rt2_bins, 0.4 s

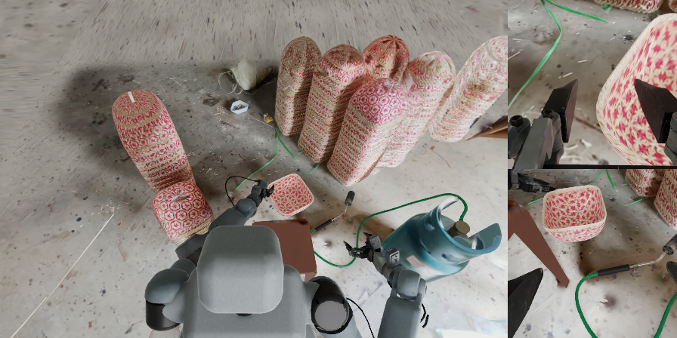R 295 -449 375, 75 31 -59, 37 -93 -2, 101. L 680 -111 158, 75 -43 -50, -49 -87 0, 49. Camera -94 -25 1537, 53 0 -85, 0 -100 0

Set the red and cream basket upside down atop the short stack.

0 128 128 128 128 128 128 0 134 124 108 131 127 127 221
